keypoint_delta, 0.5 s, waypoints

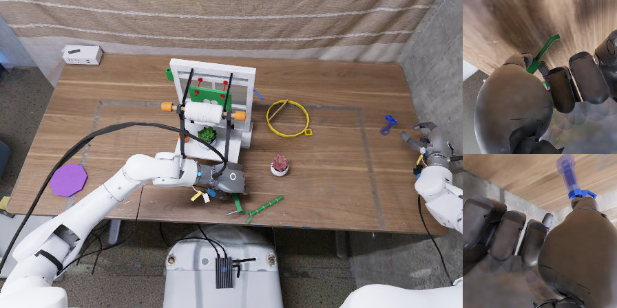R 605 843 513, -26 67 70, -93 0 -36, 37, tips -37 -142 234, -34 -185 235, -14 -149 135, 6 -152 126, 27 -155 120. L 10 905 309, 3 99 10, 93 -6 36, 13, tips -37 155 228, -38 174 228, -9 138 133, 10 140 129, 36 142 125. Camera 947, 0 89 45, 100 0 0

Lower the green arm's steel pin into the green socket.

R500500500504501501496501498t500500500i500500500m500500500l500500500 L355414499576474482606485488t500500500
